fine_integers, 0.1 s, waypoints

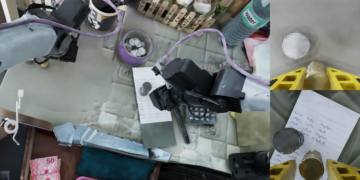R 218 -97 43, 32 20 -93, 49 -87 -1, 37. L 350 180 25, 34 -7 -94, -20 -98 0, 25. Camera 4 192 722, 30 -29 -91, -9 -96 27
21824,-9682,4322,-28802,-7584,-5578,3708,35049,17978,2547,30459,-3098,5451,2465

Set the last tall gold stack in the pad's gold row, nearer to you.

21760,-10866,7869,-29151,-7387,-5375,3902,33148,15993,6918,30472,-3194,5524,0
